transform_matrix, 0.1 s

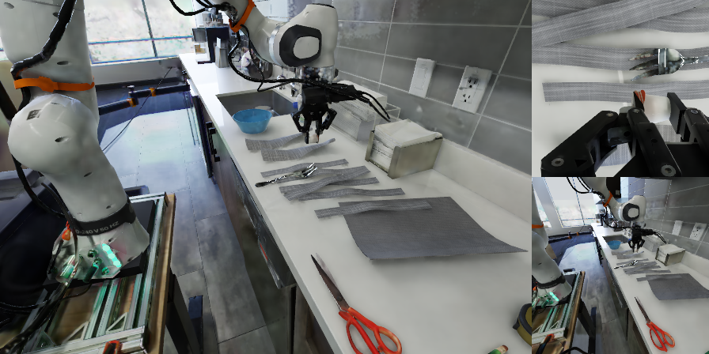R 565 155 127, 0 1 -100, -100 6 0, 29. Camera 275 -537 475, 16 82 -55, 97 -22 -4
matrix: -0.056 -0.998 -0.003 0.565 -0.998 0.056 0.014 0.155 -0.014 0.004 -1.000 0.127; gripper: 0.029

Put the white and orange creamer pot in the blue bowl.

matrix: -0.254 -0.967 -0.005 0.534 -0.967 0.254 -0.003 0.236 0.004 0.004 -1.000 0.129; gripper: 0.000
